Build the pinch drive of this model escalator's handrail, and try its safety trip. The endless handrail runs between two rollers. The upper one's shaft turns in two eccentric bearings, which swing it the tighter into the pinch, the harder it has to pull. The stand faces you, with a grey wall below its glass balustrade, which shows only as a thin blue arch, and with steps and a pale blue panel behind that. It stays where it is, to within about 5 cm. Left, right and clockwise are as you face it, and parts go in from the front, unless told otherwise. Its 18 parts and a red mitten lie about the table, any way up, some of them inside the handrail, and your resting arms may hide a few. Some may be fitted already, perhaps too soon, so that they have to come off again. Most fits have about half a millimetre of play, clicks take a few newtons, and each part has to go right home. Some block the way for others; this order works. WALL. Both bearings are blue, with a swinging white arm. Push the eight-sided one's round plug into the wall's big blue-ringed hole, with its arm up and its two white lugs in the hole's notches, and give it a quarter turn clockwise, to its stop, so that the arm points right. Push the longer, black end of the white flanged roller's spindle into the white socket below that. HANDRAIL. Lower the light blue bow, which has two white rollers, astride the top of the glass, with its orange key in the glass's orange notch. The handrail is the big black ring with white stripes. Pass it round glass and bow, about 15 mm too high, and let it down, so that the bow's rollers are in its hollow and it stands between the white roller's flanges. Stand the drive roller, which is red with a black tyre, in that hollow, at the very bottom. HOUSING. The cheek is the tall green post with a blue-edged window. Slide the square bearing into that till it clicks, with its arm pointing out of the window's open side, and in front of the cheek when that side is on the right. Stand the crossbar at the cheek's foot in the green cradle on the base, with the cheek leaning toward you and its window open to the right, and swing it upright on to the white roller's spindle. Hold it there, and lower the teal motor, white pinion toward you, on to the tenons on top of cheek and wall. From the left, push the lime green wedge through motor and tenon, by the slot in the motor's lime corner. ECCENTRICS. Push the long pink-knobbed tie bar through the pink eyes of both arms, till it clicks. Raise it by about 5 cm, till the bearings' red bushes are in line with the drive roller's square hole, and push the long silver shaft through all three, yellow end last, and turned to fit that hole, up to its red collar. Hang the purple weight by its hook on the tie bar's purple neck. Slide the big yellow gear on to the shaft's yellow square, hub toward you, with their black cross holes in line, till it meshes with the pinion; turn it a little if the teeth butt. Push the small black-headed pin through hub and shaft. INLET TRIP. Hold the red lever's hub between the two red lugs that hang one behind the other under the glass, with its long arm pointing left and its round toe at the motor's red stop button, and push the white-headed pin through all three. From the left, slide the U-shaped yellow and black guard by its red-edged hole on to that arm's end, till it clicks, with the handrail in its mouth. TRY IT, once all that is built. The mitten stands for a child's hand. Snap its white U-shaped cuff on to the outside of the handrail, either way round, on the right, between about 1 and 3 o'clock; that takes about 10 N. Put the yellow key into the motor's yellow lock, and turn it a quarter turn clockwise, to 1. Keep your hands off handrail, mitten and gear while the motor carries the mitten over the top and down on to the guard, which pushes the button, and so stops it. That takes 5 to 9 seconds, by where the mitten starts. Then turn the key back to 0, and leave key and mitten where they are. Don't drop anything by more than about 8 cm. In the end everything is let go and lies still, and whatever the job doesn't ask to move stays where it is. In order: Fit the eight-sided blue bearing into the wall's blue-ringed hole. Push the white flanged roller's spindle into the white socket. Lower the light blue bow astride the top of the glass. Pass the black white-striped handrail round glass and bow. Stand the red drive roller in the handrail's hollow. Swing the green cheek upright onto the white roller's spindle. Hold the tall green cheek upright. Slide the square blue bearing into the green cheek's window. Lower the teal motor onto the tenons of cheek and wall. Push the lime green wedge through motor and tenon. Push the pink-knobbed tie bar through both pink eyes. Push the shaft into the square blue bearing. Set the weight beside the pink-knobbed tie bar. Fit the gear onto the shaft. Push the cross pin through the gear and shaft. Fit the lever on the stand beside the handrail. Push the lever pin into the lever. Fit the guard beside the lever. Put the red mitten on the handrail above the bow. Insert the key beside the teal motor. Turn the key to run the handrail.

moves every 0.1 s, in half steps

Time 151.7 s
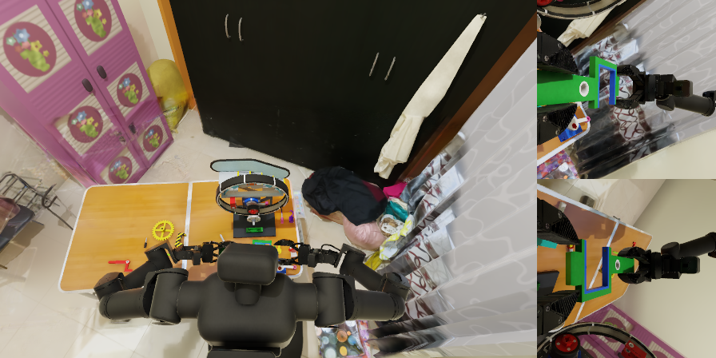C558 R510828355404523517503451587057e608767293 L472827354597522509497550413036e372771294

R488500502
R488500500
R490498500
R496498501
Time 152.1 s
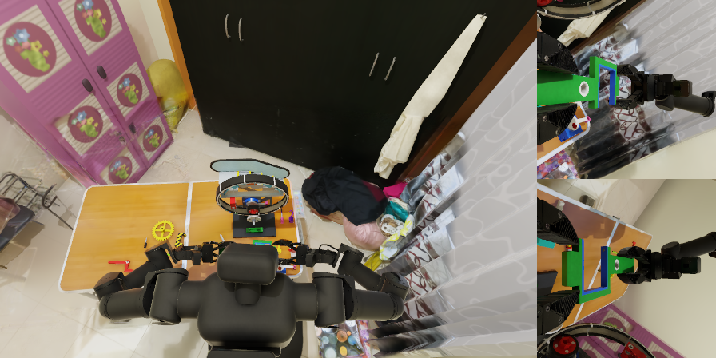C558 R508829355404523517503451587057e607767293 L472827354597522509497550413036e372771294

R498498500
R498498500500500502460
R498498500500500502460
R496496499500500502460
